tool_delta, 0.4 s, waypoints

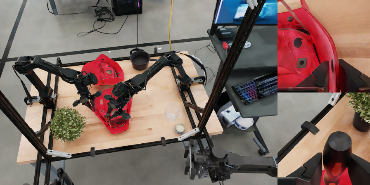R -165 1002 621, -64 61 -46, -67 -15 73, 23. L -273 1063 711, 40 76 -52, -92 32 -24, 6. Camera 1172, 0 79 62, 100 0 0

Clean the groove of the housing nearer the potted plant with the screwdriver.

R503494505489499488477 L500501500500500500494
